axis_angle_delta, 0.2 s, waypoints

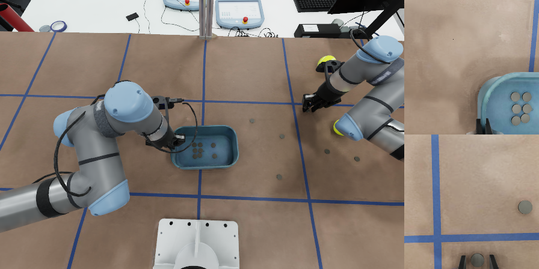R 569 -460 16, 0 0 -100, -2 -100 0, 35. L 372 99 68, 1 -11 -99, 7 -99 11, 7. Camera 199 -14 647, 36 1 -93, 3 -100 0

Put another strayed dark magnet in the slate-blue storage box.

right position: 0.2 0.1 -0.2; rotation: 0.40 -0.09 0.91 0.1; gripper: 3.1
left position: 0.0 0.0 0.0; gripper: 0.0
